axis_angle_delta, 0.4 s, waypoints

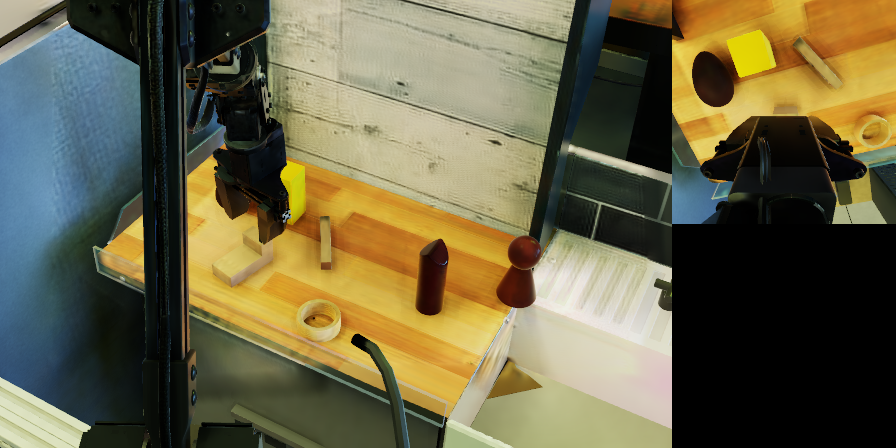R 323 182 54, 6 0 -100, -24 -97 -1, 42. Camera -192 -222 604, 65 39 -65, 52 -86 0

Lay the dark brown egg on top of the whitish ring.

position: 2.1 4.1 3.2; rotation: -0.26 -0.97 0.05 15.3; gripper: 4.8
